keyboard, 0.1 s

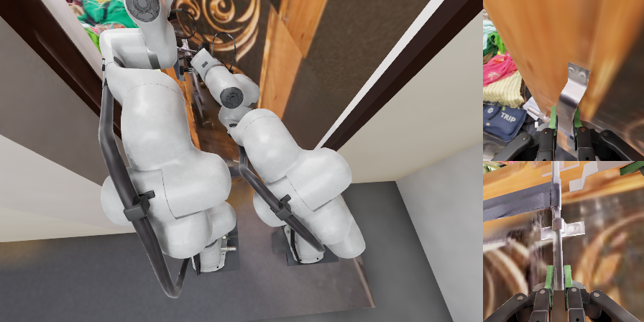R -143 551 715, -39 27 88, 8 -94 32, 16. L -280 451 754, -24 57 79, 96 0 29, 21. Camera 1610, 4 91 42, 100 -4 0

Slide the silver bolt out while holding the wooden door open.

R> s6 x16 L> a1 s7 x21
